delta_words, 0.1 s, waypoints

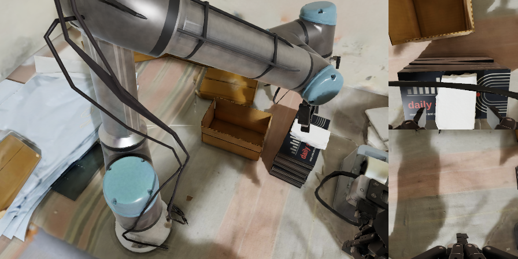R 287 497 163, -11 99 10, 56 -2 83, 1. L 336 543 531, 21 97 -15, 54 1 84, 87. Camera 702, 0 73 68, 100 0 0

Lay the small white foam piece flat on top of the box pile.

R up 1 close 1 L left 50 up 70 away 20 tipaway 0 open 1
